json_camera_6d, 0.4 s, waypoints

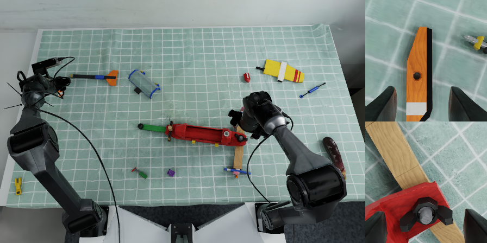R 223 32 873, 8 37 93, 80 53 -28, 59. L -511 -142 995, -17 -11 98, 94 -33 13, 39. Camera 928, 0 -36 -93
{"right": {"position": [0.223, 0.032, 0.873], "rotation": [0.598, -0.761, 0.252, 0.797, 0.534, -0.281], "gripper": 0.059}, "left": {"position": [-0.511, -0.142, 0.995], "rotation": [-0.308, -0.938, -0.158, 0.936, -0.329, 0.127], "gripper": 0.039}}

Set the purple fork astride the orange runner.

{"right": {"position": [0.223, 0.032, 0.873], "rotation": [0.598, -0.761, 0.252, 0.798, 0.533, -0.282], "gripper": 0.059}, "left": {"position": [-0.522, -0.146, 1.034], "rotation": [-0.306, -0.936, -0.174, 0.935, -0.330, 0.133], "gripper": 0.040}}
